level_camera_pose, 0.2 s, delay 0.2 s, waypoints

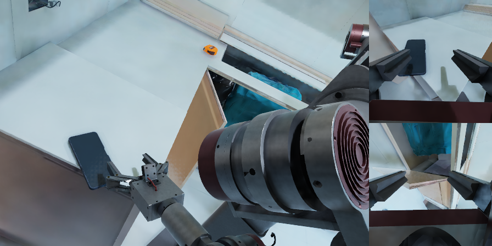R 809 637 751, 48 64 60, 40 -77 50, 82. L 51 556 404, -43 45 78, 87 -1 49, 82. Camera 621, 25 66 71, 94 -35 0
R702659438548564560540423550082 L513639351457545578587499549082

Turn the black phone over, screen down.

R702659438548563561539422549083 L510641346455546577586498551083
